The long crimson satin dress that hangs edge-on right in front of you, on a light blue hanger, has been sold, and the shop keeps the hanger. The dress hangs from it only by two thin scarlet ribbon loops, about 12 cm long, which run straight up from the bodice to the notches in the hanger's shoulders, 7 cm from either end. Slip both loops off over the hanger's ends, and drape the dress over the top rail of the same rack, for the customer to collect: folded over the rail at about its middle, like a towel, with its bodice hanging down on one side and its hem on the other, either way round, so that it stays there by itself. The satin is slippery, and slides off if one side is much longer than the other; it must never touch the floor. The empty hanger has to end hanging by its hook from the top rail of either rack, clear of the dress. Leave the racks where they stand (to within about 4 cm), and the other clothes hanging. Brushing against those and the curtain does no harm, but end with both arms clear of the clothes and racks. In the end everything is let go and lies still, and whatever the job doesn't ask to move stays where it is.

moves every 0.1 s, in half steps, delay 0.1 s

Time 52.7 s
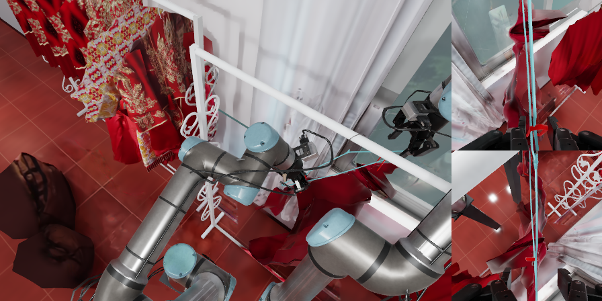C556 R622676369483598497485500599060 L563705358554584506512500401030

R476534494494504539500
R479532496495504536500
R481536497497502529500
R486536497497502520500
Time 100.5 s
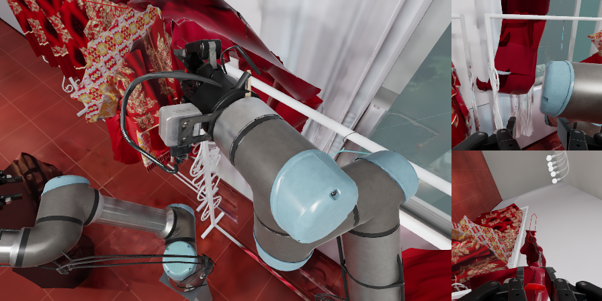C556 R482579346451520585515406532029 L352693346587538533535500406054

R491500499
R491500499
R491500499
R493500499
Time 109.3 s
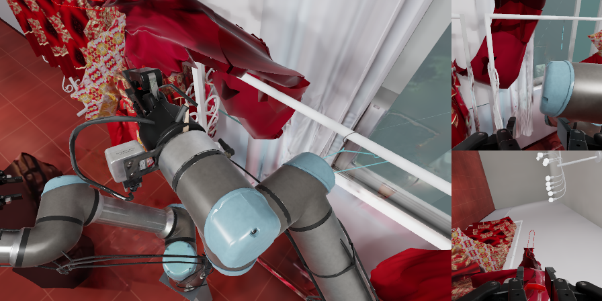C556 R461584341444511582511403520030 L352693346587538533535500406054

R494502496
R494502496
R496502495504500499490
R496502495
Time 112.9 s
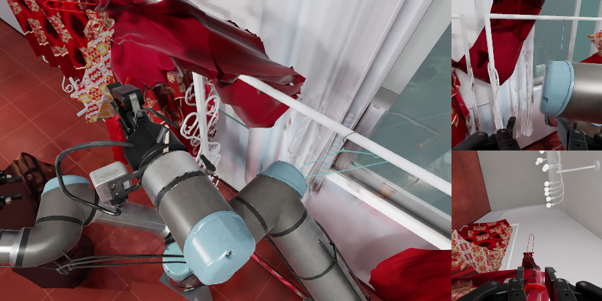C556 R454589338443506582509401513030 L352693346587538533535500406054

R497506499502498499490
R497508499
R497508499
R499506496504500499490
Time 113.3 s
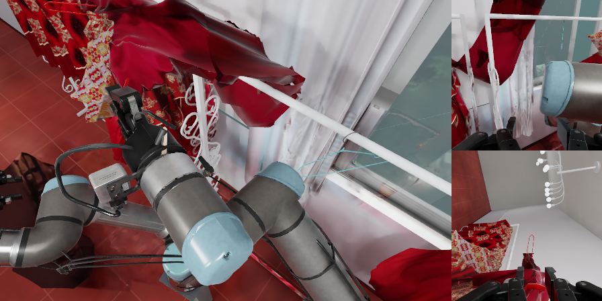C556 R453590338443506582508401513030 L352693346587538533535500406054

R499506498
R499506496
R499506496
R499504496
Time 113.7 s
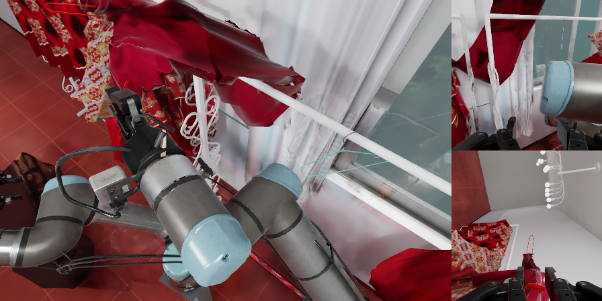C556 R453591338443506582508401512030 L352693346587538533535500406054

R499504496502500499490
R499506496
R497506497504500499490
R497506497
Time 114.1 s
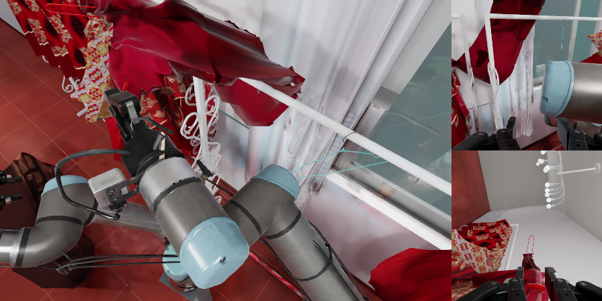C556 R453592338443505582508401512030 L352693346587538533535500406054

R499506496
R499506496
R499506496
R499506496502498499490
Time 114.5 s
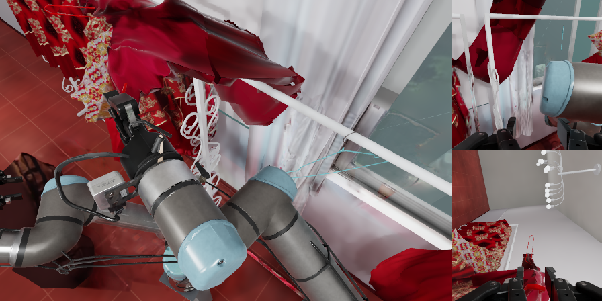C556 R452592338443505582507401511030 L352693346587538533535500406054

R499506496
R499506496
R499506496503500497490
R499506496
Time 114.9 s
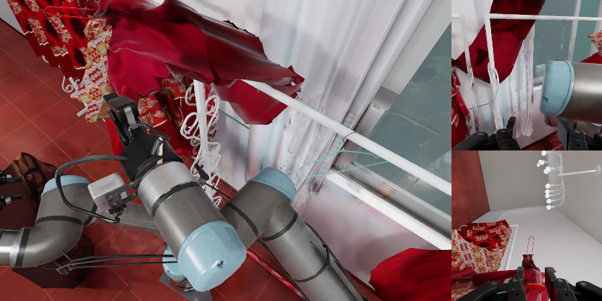C556 R452593337443505582507401510030 L352693346587538533535500406054

R499506496
R497506497
R497506497
R497506497
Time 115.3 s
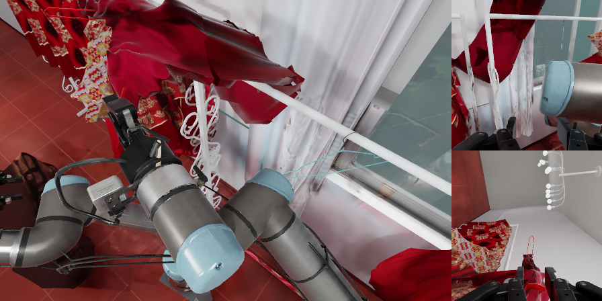C556 R451594337443505582506401509030 L352693346587538533535500406054

R497506497
R497506497502498499490
R497506499
R497506499
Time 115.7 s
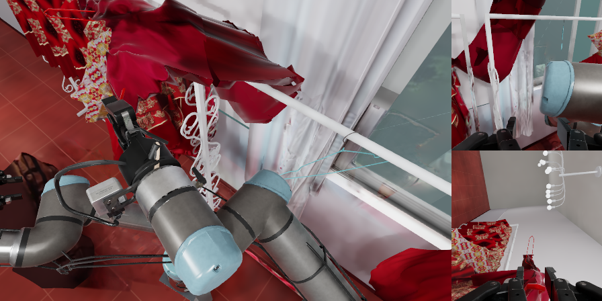C556 R451595337443504582505401509030 L352693346587538533535500406054

R499506496504500499490
R499506496
R499506496
R499506496
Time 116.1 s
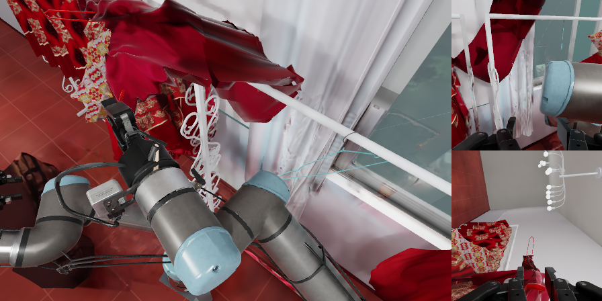C556 R450596336443504582505400508030 L352693346587538533535500406054

R499506496
R499506496
R499506496502500499490
R499506496
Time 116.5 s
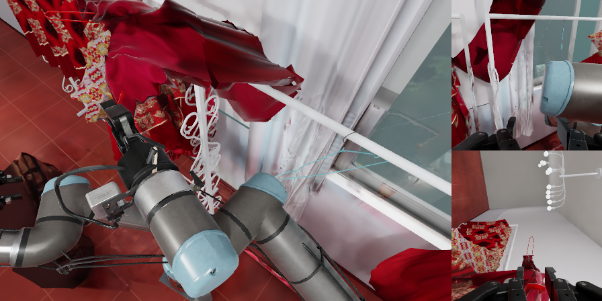C556 R450597336443504582505400508030 L352693346587538533535500406054

R499506496504500499490
R499506496
R497506497
R499506496
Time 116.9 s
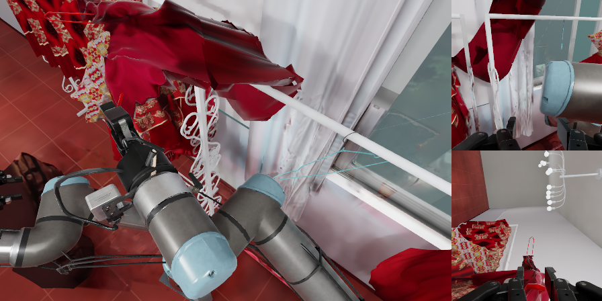C556 R449598336443503582504400507030 L352693346587538533535500406054

R499506496
R499506496502498499490
R499506496
R499504496
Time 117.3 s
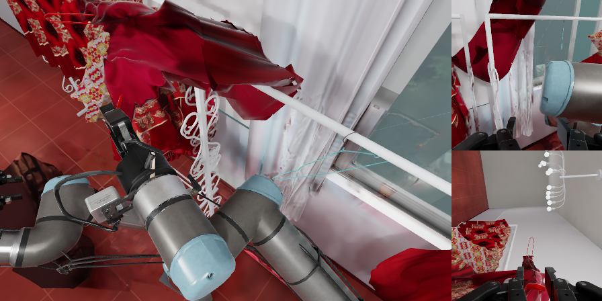C556 R449598336443503582504400506030 L352693346587538533535500406054

R499504498504500499490
R499504498
R499506498
R499506498
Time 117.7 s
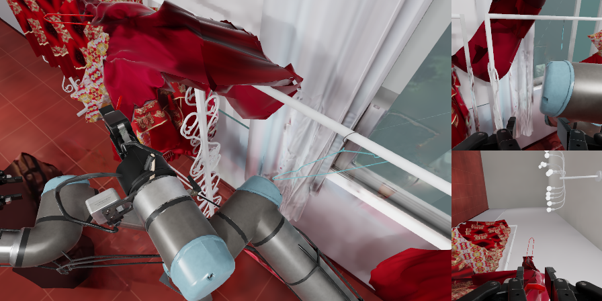C556 R448599335443502582504400506030 L352693346587538533535500406054

R499508496
R499508496
R499508496502500499490
R499506496
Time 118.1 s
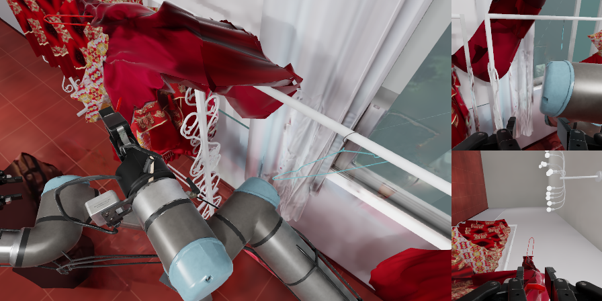C556 R448600335443502582503400505030 L352693346587538533535500406054

R499506498
R499506498503500497490
R499506498
R499506496
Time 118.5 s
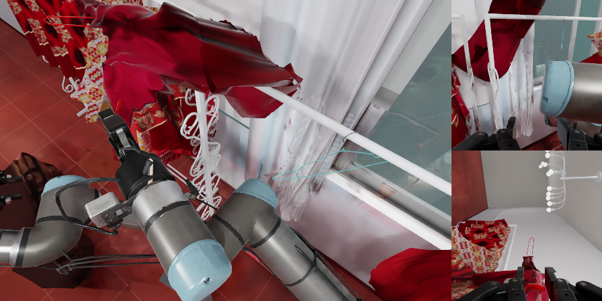C556 R448601335443502582503400504030 L352693346587538533535500406054

R499506496
R499506496
R499506496
R499506496502500499490
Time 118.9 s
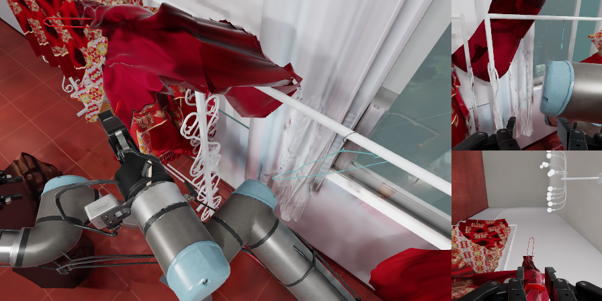C556 R447602335443502582502400504030 L352693346587538533535500406054

R499508496
R499508498
R499508498504498499490
R499508498
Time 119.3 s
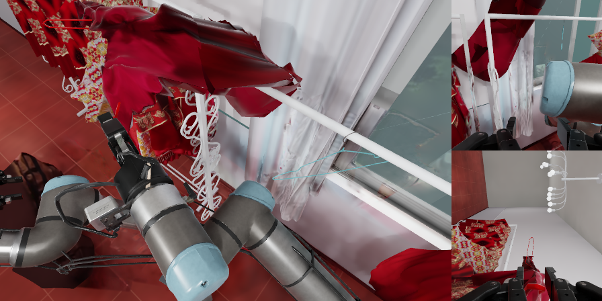C556 R447603335443502582502400503030 L352693346587538533535500406054

R499506496
R499506498
R501506497
R501506497
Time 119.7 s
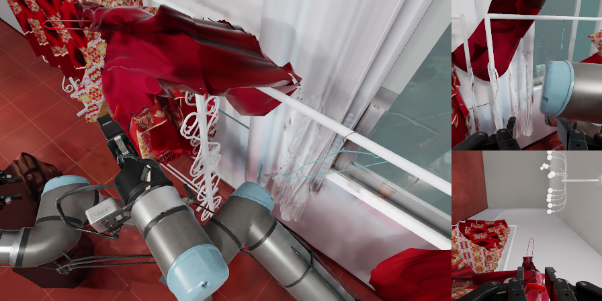C556 R446604334442501582501400502030 L352693346587538533535500406054

R499506498502500499490
R499506496
R499506496
R499508496504500499490
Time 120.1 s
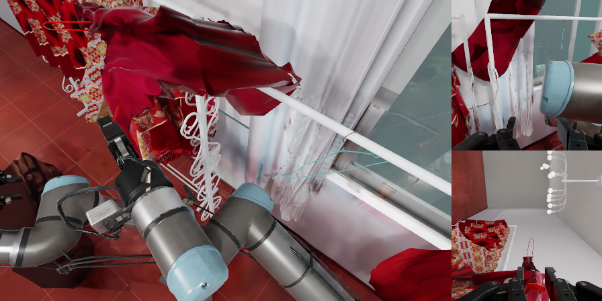C556 R446604334442501582501400502030 L352693346587538533535500406054

R499508496
R499508498
R499506498
R499506498
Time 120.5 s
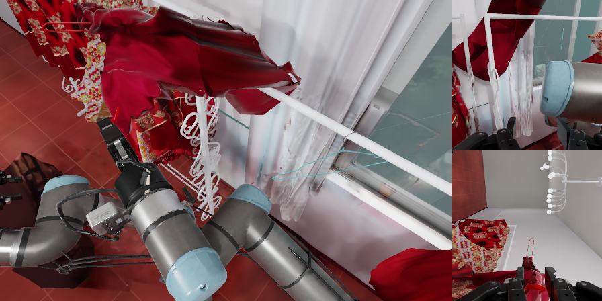C556 R446605334442500582500400501030 L352693346587538533535500406054

R499506496502500499490
R499506496
R499508496
R499508496503500497490
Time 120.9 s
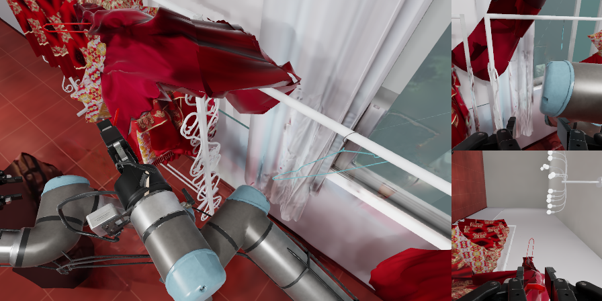C556 R446606334442500582500400500030 L352693346587538533535500406054

R499508496
R499506498
R499506498
R499506498
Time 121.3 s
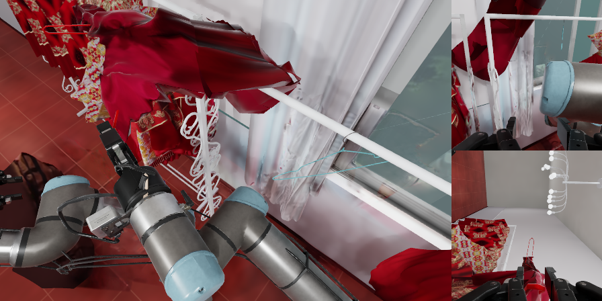C556 R445607333442500582499400500030 L352693346587538533535500406054

R499506496
R499506496
R499508496502500499490
R499508496
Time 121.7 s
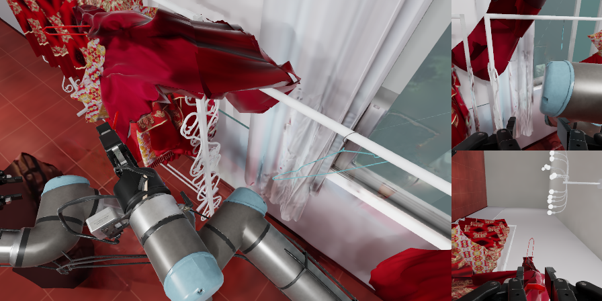C556 R445608333442500582499400499030 L352693346587538533535500406054

R499508496
R499508498504500499490
R499506498
R499506498
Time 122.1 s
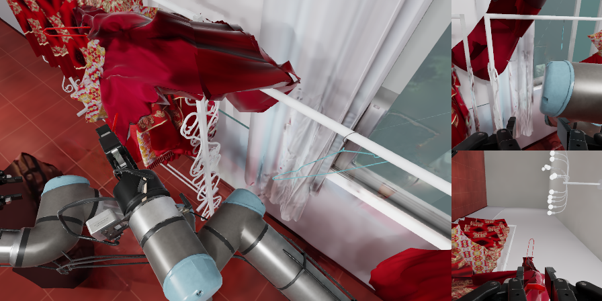C556 R444609333442500582498400499030 L352693346587538533535500406054

R500506496
R501506497
R501504497
hold
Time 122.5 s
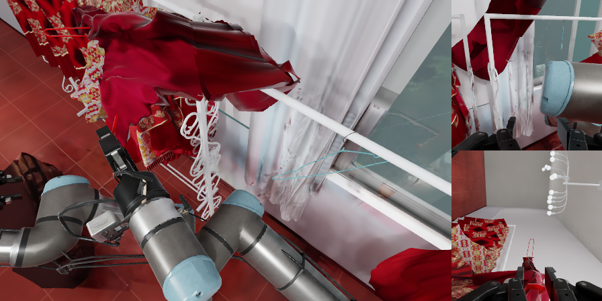C556 R444610333442499582498400498030 L352693346587538533535500406054

hold
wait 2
R499510496502502495490
R498522494503502490490
R496534491502504488490
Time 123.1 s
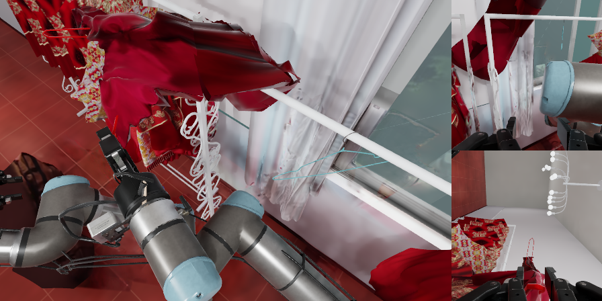C556 R444611332443499582497400497030 L352693346587538533535500406054

R496540489503504486490
R493544488502504484490
R493546488502504484490
R493548488502504484490
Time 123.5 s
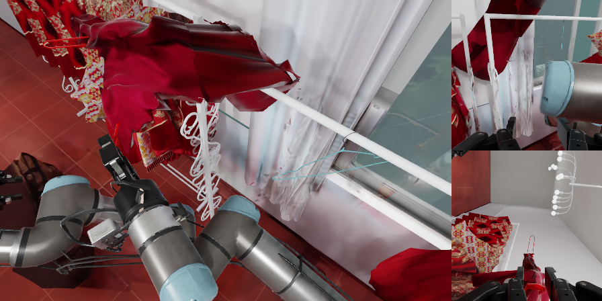C556 R444615331444502583492400496030 L352693346587538533535500406054

R494540490501504487490
R496542491503504486490
R496542491503504486490
R496544491503504486490
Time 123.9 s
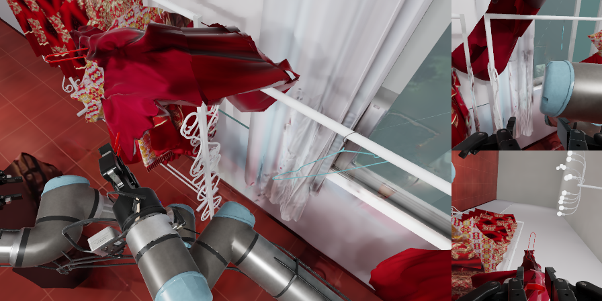C556 R443621330446505584485401496030 L352693346587538533535500406054

R496546491503504486490
R496548491503504486490
R496548491503504486490
R496548491503504486490
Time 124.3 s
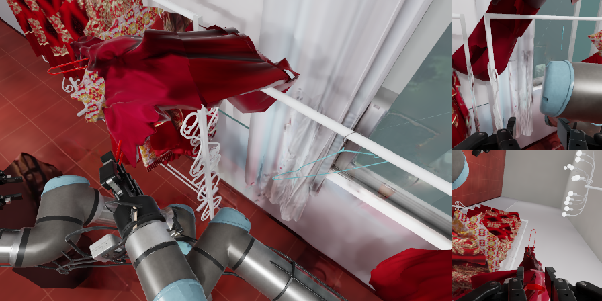C556 R443626329447506585480402495030 L352693346587538533535500406054

R496542491504504488490
R499540492504504488490
R499536492504504490490
R500536494505502491490
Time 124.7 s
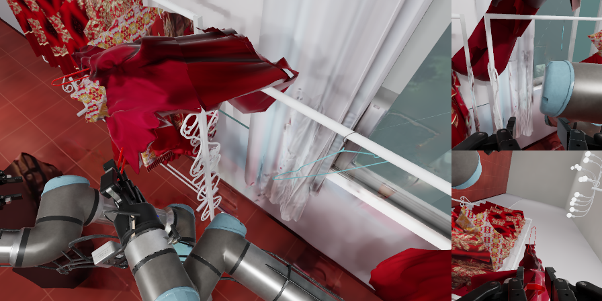C556 R442631328449508586474404494030 L352693346587538533535500406054

R500532496503502492490
R499530496503502492490
R500528496504502494490
R501524497502502495490
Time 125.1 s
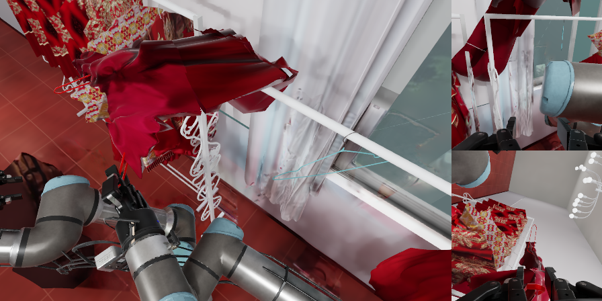C556 R442635327450508586471405492030 L352693346587538533535500406054

R499522498502502495490
R499520498
R499518498502502495490
R499518498
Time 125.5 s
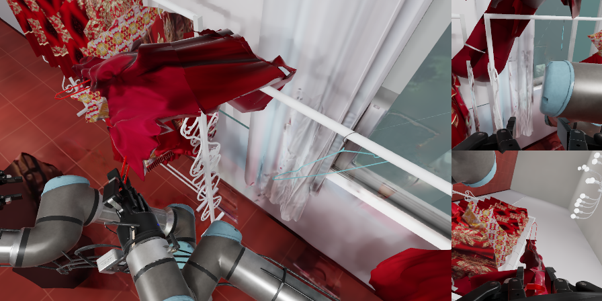C556 R442638327451508587469405492030 L352693346587538533535500406054

R499516498
R499514498
R499514498501502497490
R500512500
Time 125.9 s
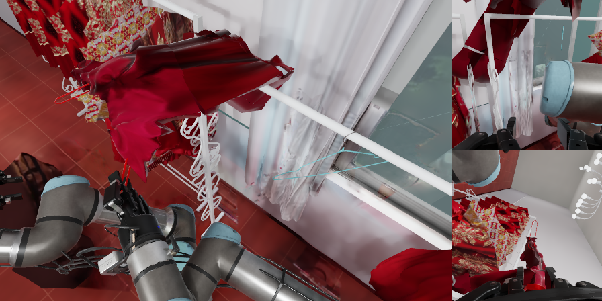C556 R443639326451508587468406491030 L352693346587538533535500406054

R500512500
R498512501501500497490
R498512501
R498510501
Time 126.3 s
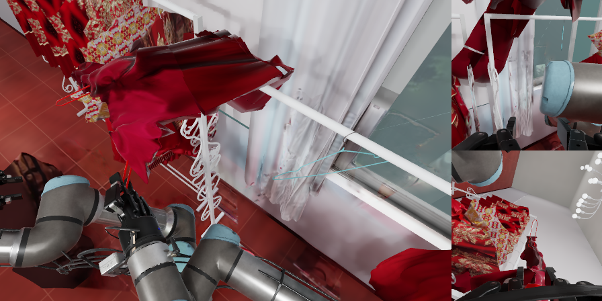C556 R443640326452508587467406491030 L352693346587538533535500406054

R497510499501500497490
R497508499
R499508498
R499508498501502497490
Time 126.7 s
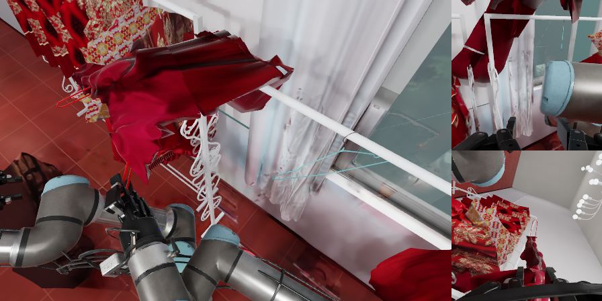C556 R443642326452508587466406490030 L352693346587538533535500406054

R498510501
R498508501
R498508501
R498506501
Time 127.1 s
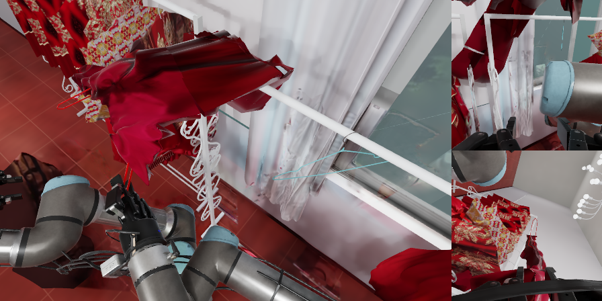C556 R443642326453508588466407490030 L352693346587538533535500406054

R498504501
R498504501
R496504501
R496502501
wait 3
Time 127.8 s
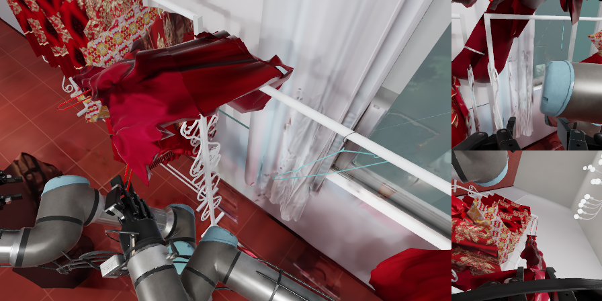C556 R442643326453508588465407490030 L352693346587538533535500406054

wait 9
R504512499503500497490
R507524497505500496490
R511534496506502493490
R513542495508502493490
R514546497508502493490
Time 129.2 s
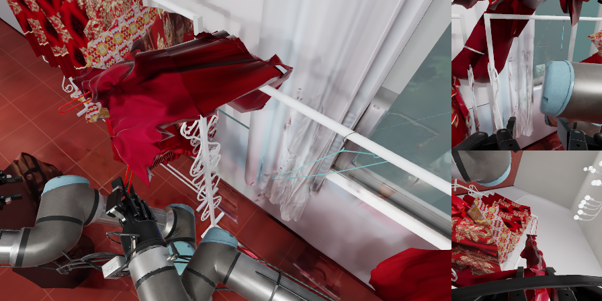C556 R443645326453508588464408489030 L352693346587538533535500406054

R514548497508502493490
R514548497508502493490
R512544497508502493490
R514544497508502493490
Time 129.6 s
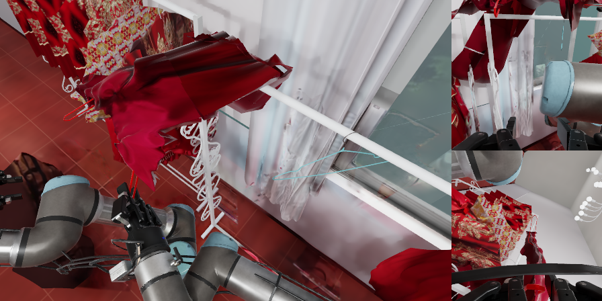C556 R444651325454507588461409486030 L352693346587538533535500406054

R513544495508502493490
R513546495508504493490
R513548495508504493490
R513548495510504492490
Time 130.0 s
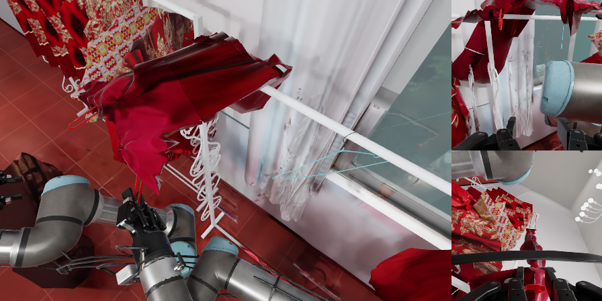C556 R446656324455505589458411483030 L352693346587538533535500406054

R512550497510502492490
R512552497510502492490
R512546497508502493490
R512546497508502493490
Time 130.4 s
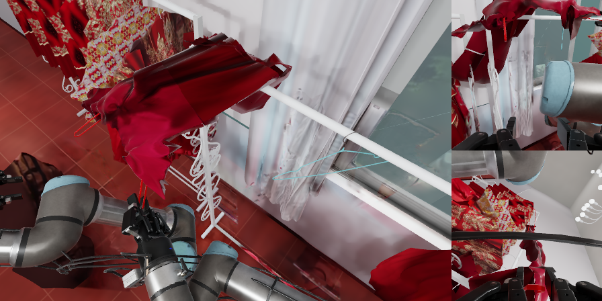C556 R448662324456503590454413480030 L352693346587538533535500406054

R512546497508502493490
R513548499508502493490
R514550498508502493490
R514550498507504491490
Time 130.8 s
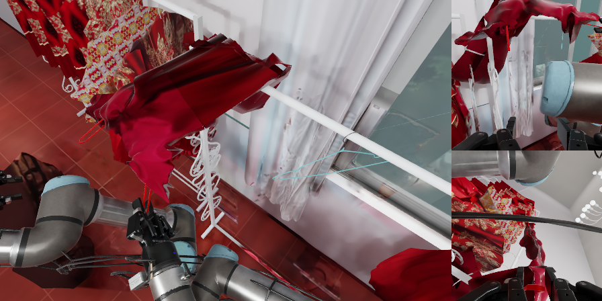C556 R449666324456501590452415478030 L352693346587538533535500406054

R515552500507504491490
R515552500507504491490
R513548499506502493490
R513548499506502493490
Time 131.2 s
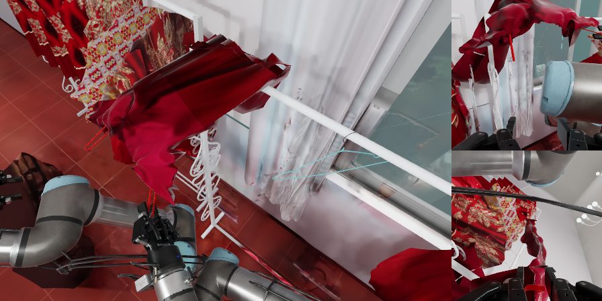C556 R451672323458500591449417476029 L352693346587538533535500406054

R513548501506502493490
R516548502507502491490
R517550504507502491490
R519552503507502491490
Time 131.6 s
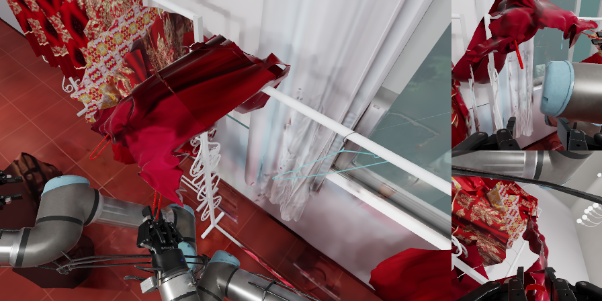C556 R453677323459498591446420474029 L352693346587538533535500406054

R517552504507502491490
R516552502507502491490
R514548503505502491490
R516548502505502491490
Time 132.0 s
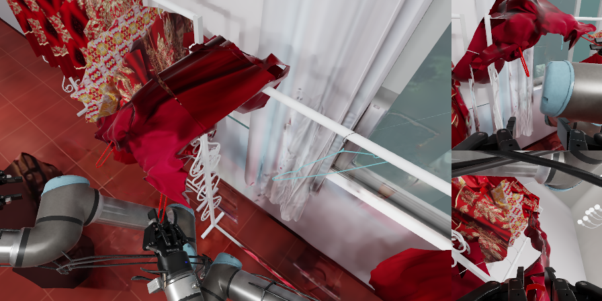C556 R455683324459496591443423472029 L352693346587538533535500406054

R517548504505502491490
R517550506507502491490
R517552506507502491490
R517552506507502491490
